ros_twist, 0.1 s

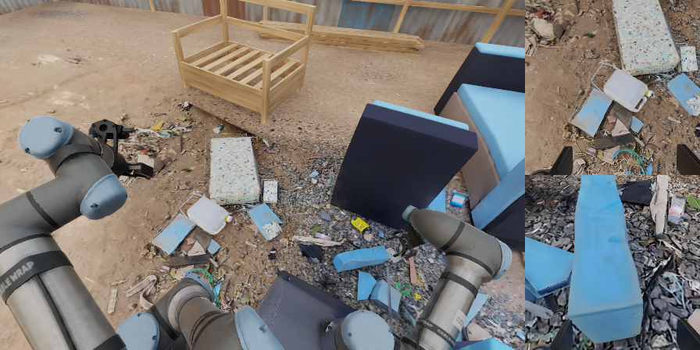R 458 -738 116, -3 70 -72, 100 5 1, 88. L 374 353 789, 49 -1 -87, -3 -100 0, 88. Camera -112 3 1326, 67 -4 -74, -3 -100 3

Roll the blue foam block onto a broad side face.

right_twist: {linear: {x: -0.001, y: -0.001, z: -0.004}, angular: {x: 0.00, y: 0.00, z: 0.00}}
right_gripper: {position: 0.088}
left_twist: {linear: {x: 0.000, y: 0.000, z: 0.000}, angular: {x: 0.00, y: 0.00, z: 0.00}}
left_gripper: {position: 0.088}
